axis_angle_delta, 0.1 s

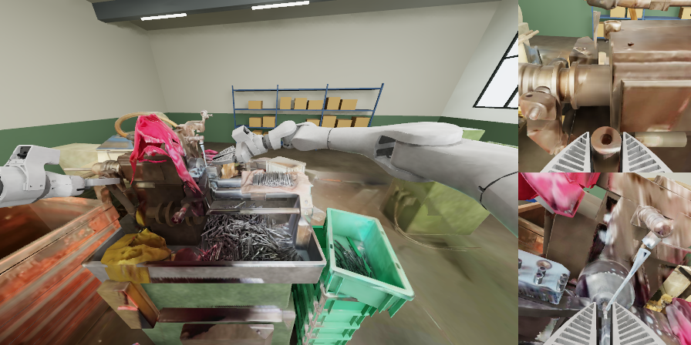R 659 223 120, 18 91 -38, 91 0 42, 13. L 517 575 94, 89 0 -45, 0 -100 0, 29. Base. Camera 57 24 359, 89 1 -45, 1 -100 0

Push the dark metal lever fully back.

right position: 0.0 0.0 0.0; rotation: -0.84 0.54 -0.04 0.1; gripper: 1.3
left position: 0.2 0.1 0.0; rotation: 0.03 0.98 0.20 0.6; gripper: 0.0
base: 0.0 0.0 0.0
